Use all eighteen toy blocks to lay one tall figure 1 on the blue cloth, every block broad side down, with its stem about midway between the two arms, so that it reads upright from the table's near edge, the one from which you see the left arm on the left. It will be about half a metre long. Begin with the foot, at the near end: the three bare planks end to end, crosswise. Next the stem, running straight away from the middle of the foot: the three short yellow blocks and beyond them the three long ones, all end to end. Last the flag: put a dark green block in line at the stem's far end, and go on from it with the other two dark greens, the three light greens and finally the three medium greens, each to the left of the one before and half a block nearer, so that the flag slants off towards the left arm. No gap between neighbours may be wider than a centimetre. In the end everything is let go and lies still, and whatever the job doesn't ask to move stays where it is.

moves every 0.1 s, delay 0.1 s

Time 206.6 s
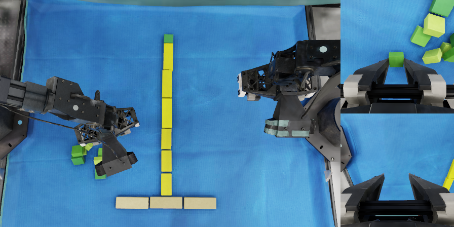C577 R553657299499600498400499501047 L465694278499600499407499462026

hold
hold
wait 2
L500502500
L500505500
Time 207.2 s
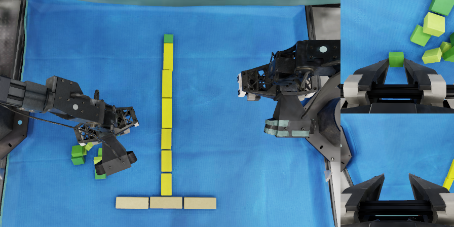C577 R553657299499600498400499501047 L465695278499600499408499462026

L500504500500500500522
L499503500500500500522
L499502500500500501515
hold
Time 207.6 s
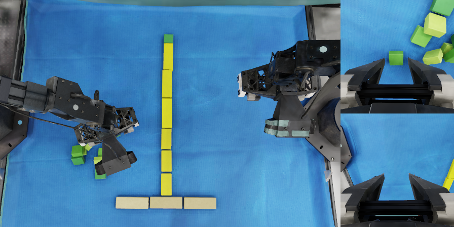C577 R553657299499600498400499501047 L465695278499600499408499462047

hold
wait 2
L500489500
L501477499
L499467484500504498500
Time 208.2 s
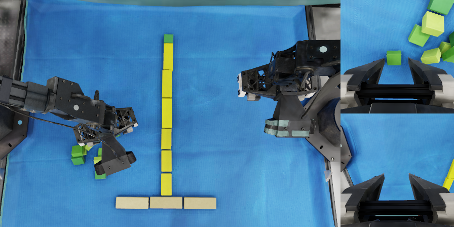C577 R553657299499600498400499501047 L463694278496600499408496462047

L499460470500508496500
L497467458500511496500
L496476455500512497500
L496483460500510497500
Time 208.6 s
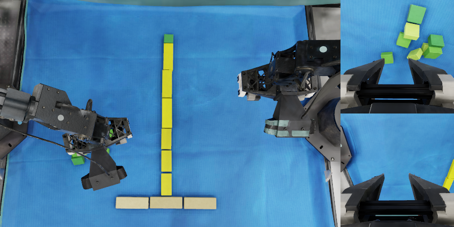C577 R553657299499600498400499501047 L460686267496600500404497472047

L497486463500509497500
L497489465499508497500
L498490469499507497500
L499491473499506497500
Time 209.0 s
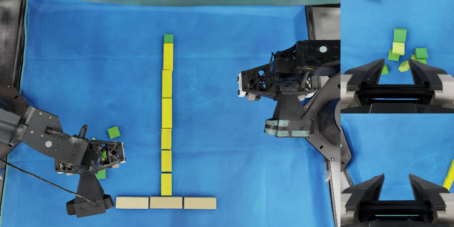C577 R553657299499600498400499501047 L457684256496600501402497482047

L501492481499504497500
L503497487499502497500
L504502492
L504504493
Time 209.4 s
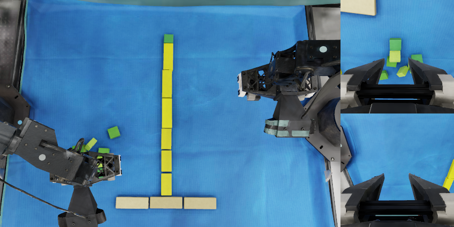C577 R553657299499600498400499501047 L456684252498600500401498486047

L502507494500501499500
L500508495
L499509495
L499509496
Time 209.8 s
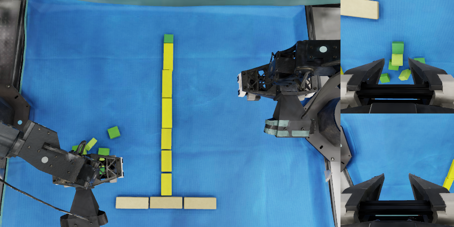C577 R553657299499600498400499501047 L457686251499600500401499487047

L498507496
L498504497
L498502498
L498501498
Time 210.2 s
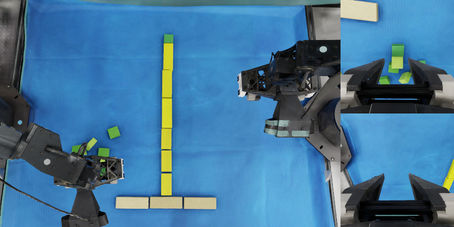C577 R553657299499600498400499501047 L457687251499600500401499487047

L498501498
hold
hold
hold
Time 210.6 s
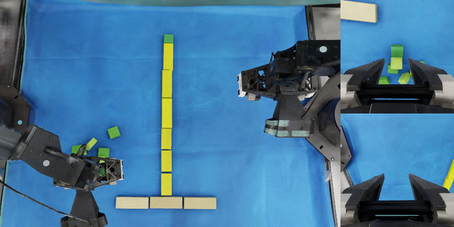C577 R553657299499600498400499501047 L457688250499600500401499487047

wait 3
L500508500500501500500
L500514500
L500512500
L499511500
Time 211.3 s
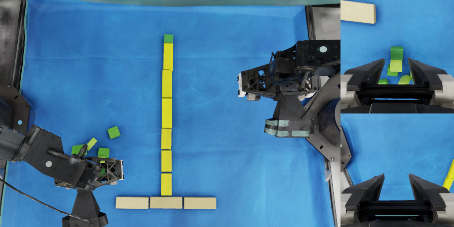C577 R553657299499600498400499501047 L456691250499600500401499487047

L500510500
L500510500
L500509500
L500508500
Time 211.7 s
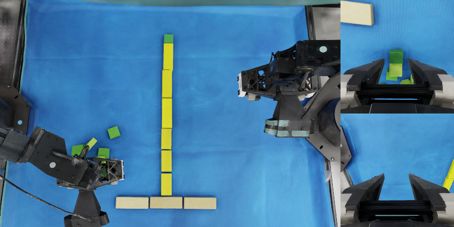C577 R553657299499600498400499501047 L456694250499600500401499487047

L500508500
L500508500
L500506499
L500503500
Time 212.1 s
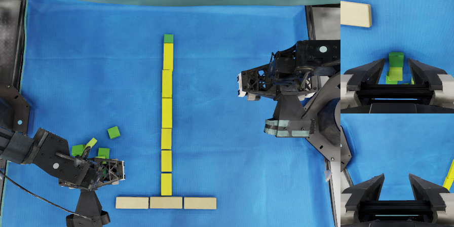C577 R553657299499600498400499501047 L456697250499600500401499487047

hold
hold
hold
hold
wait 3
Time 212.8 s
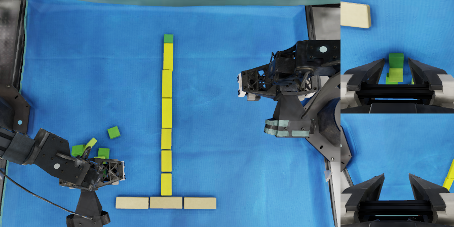C577 R553657299499600498400499501047 L456697250499600500401499487047

L500500500500501500466
L500500500500501500466
L500500500500500500479
L501500500500500500488
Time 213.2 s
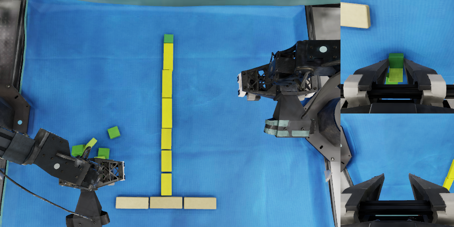C577 R553657299499600498400499501047 L456697250499600500401499488026

L500500500500500500488
L501500500500500500488
L503487498
L506473497
L515463510499492499490
L523458523499484497490
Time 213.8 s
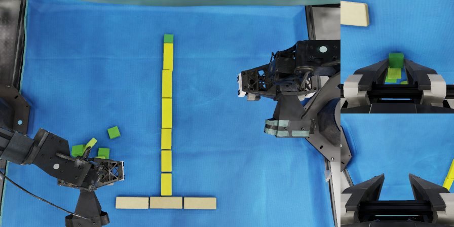C577 R553657299499600498400499501047 L456693251496600501401497487026

L525468536499479497490
L523478540499480497490
L519486536499483497490
L519488536499483497490
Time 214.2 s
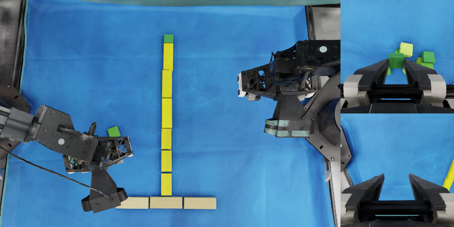C577 R553657299499600498400499501047 L463687264496600501406497465026

L519490537499483497490
L518491536500484497490
L517493537500483497490
L518494538500483498490
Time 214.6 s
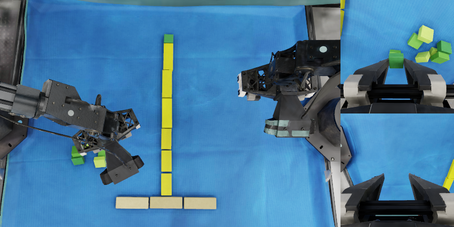C577 R553657299499600498400499501047 L468685276497600500415498448026

L517496537500484498490
L517497538500483498490
L517496539500483498490
L516496538500484499490
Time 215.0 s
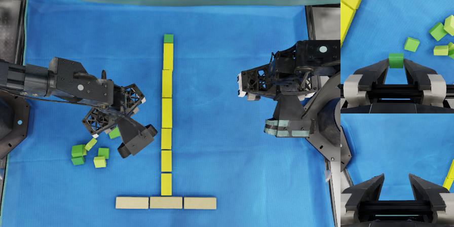C577 R553657299499600498400499501047 L473685289498600500427498432026

L517496539500483499490
L517496540500483499490
L516496539500484498490
L516495540501483498490
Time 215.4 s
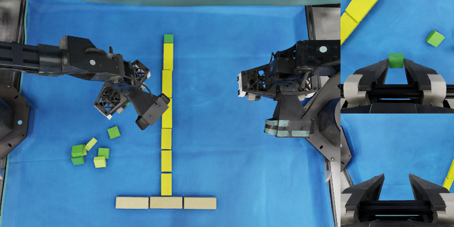C577 R553657299499600498400499501047 L477686303497600499441498419026

L517496541501483498490
L516495539501484498490
L516495541501484498490
L517495542501483498490
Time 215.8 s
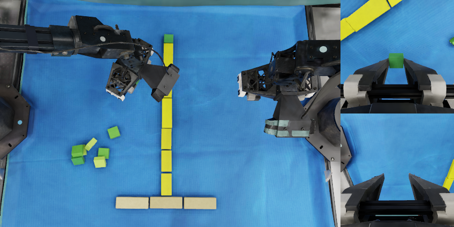C577 R553657299499600498400499501047 L482686316498600499457498410026

L516495541501484498490
L516495541501484498490
L516494542501483498490
L516495541501483498490
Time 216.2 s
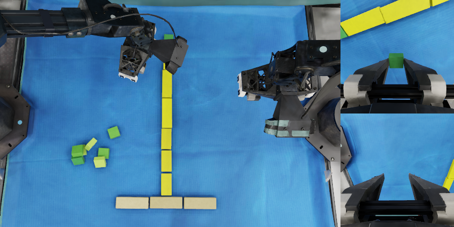C577 R553657299499600498400499501047 L486687330498600499476498403026

L518499540501483498490
L519502536501485498490
L518503531501487498490
L515499525501489498490
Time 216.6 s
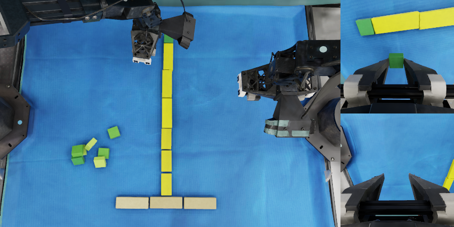C577 R553657299499600498400499501047 L491690342497600498493498400026

L514501517501493498490
L513502512502496497490
L512502508502497497490
L511500507502498497490
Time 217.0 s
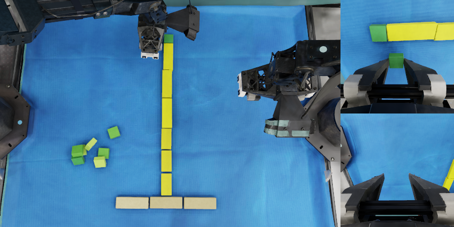C577 R553657299499600498400499501047 L494694345497600498499498400026

L511498507502498497490
L511498506502498498490
L511498506502498498490
L511497506501498497490
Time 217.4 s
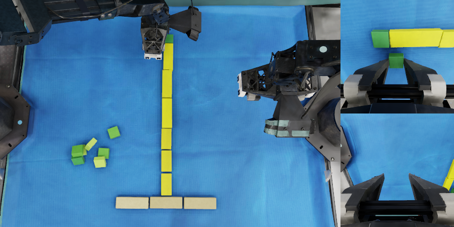C577 R553657299499600498400499501047 L495697346497600498501498400026

L510495505501499497490
L509493505502499497490
L507492504502499497490
L506491505502499497490
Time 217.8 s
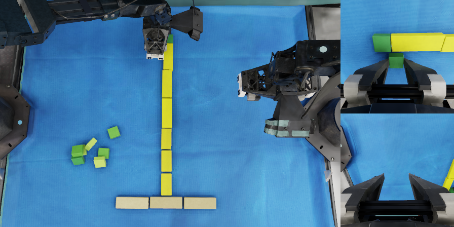C577 R553657299499600498400499501047 L496698347498600498501498400026

L506491504
L505492504
L505493503
L504493503
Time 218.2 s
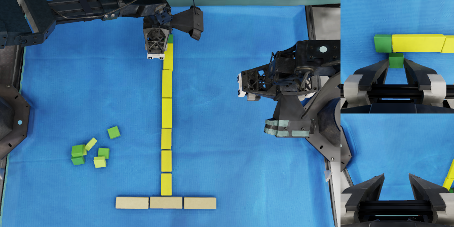C577 R553657299499600498400499501047 L497697347498600499502499400026

L503494501
L502495501
L501496501
L501496501
L501497500
L501497500
L501497501
L500497501
L500497500
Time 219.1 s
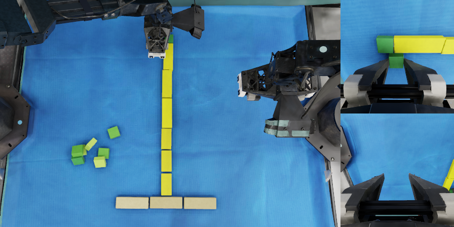C577 R553657299499600498400499501047 L498696347499600499502499400026

hold
hold
hold
hold
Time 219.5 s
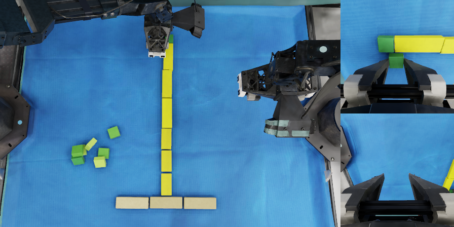C577 R553657299499600498400499501047 L498696348500600500502500400026

L499503502
L499504504
L499504504
L499506504
L499506503500500500522
L498506503500500501522
L498506503500500501515
L498506502
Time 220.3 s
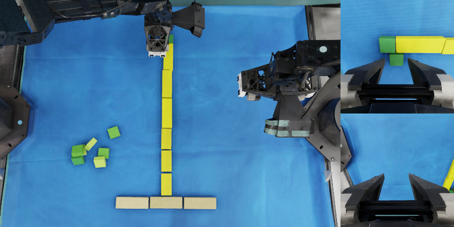C577 R553657299499600498400499501047 L498696348500600500502500400046

L498506502
L498505502
L498505501
L498493499
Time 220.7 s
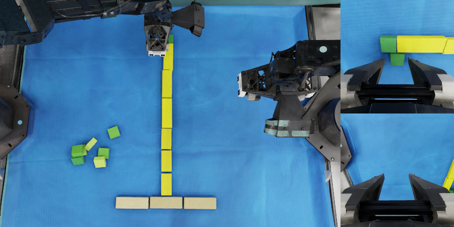C577 R553657299499600498400499501047 L498696349500600500502500400046

L498479497
L491473487498506499500
L486468477498512496500
L486473476498512496500
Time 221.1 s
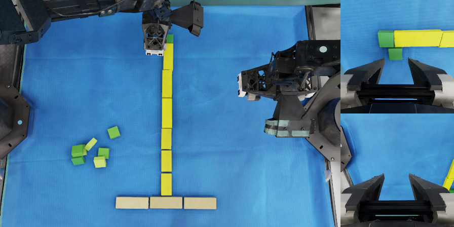C577 R553657299499600498400499501047 L495690346500600498496498400046

L482481470498513496494
L479488464497516496494
L482490466498514496500
L481492466498514497500
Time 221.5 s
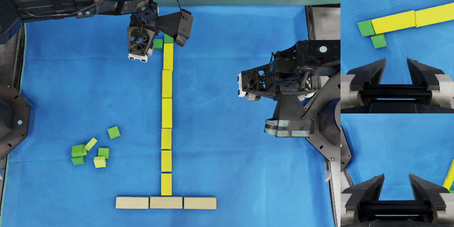C577 R553657299499600498400499501047 L489685336504600495479496402041

L478492463497516497500
L480493466497514497500
L479493466497514497500
L476495463497515497500
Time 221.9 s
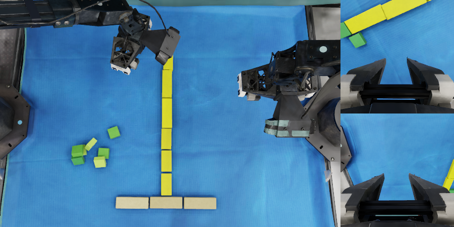C577 R553657299499600498400499501047 L482683326506599492462495408041

L479495466497514498500
L478496464496514498500
L476497463496516498500
L478498466497514498500
